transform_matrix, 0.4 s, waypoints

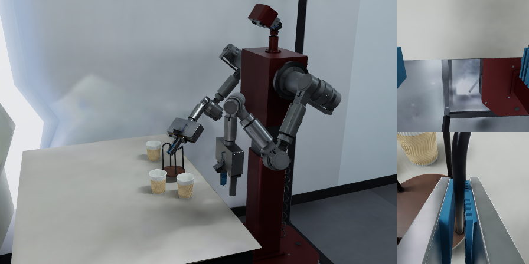R 447 -55 110, 69 44 -58, 53 -85 -1, 6. L 366 383 133, 0 -3 -100, -1 -100 3, 74. Camera 946 1680 857, -32 -88 -34, -94 34 0
right matrix: 0.494 0.530 0.689 0.447 0.302 -0.848 0.436 -0.055 0.816 -0.007 -0.579 0.110; gripper: 0.006
left matrix: 1.000 -0.014 0.004 0.366 -0.014 -1.000 -0.027 0.383 0.005 0.027 -1.000 0.133; gripper: 0.074

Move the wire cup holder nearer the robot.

right matrix: 0.385 0.758 0.526 0.436 0.435 -0.652 0.621 -0.060 0.814 -0.011 -0.581 0.101; gripper: 0.000
left matrix: 1.000 -0.014 0.006 0.366 -0.014 -0.999 -0.029 0.383 0.006 0.028 -1.000 0.133
